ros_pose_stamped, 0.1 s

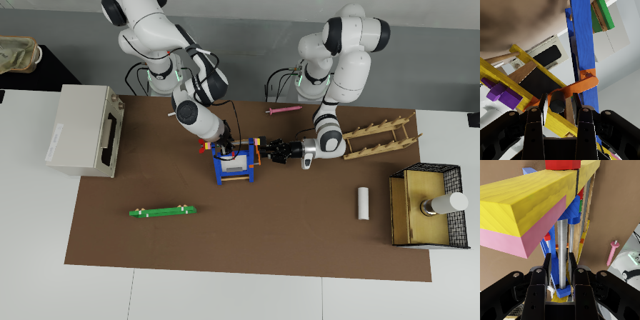R 482 -7 277, -4 33 -94, -99 -11 0, 25. L 465 125 123, 11 -99 -1, 86 9 50, 36. Camera 875 42 1449, -27 -1 -96, -4 100 0
right_pose: {position: {x: 0.4821, y: -0.0069, z: 0.2768}, orientation: {x: -0.733, y: 0.659, z: 0.127, w: 0.114}}
right_gripper: {position: 0.0254}
left_pose: {position: {x: 0.4647, y: 0.1248, z: 0.1235}, orientation: {x: 0.594, y: 0.388, z: -0.320, w: 0.627}}
left_gripper: {position: 0.0357}

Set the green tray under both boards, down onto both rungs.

right_pose: {position: {x: 0.4831, y: -0.0104, z: 0.2881}, orientation: {x: -0.733, y: 0.658, z: 0.129, w: 0.114}}
right_gripper: {position: 0.0256}
left_pose: {position: {x: 0.4623, y: 0.1302, z: 0.1233}, orientation: {x: 0.595, y: 0.387, z: -0.322, w: 0.627}}
left_gripper: {position: 0.0351}
